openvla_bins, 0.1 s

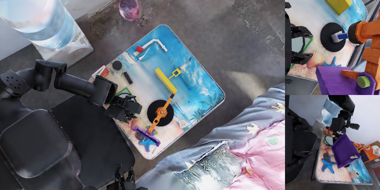R -85 349 1315, -6 -80 59, 72 38 58, 59. L -32 87 1443, 53 31 79, -36 93 -12, 49. Camera 1497, 0 -12 -99

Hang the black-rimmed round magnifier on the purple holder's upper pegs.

128 128 128 128 128 128 146 128 128 129 128 128 128 120
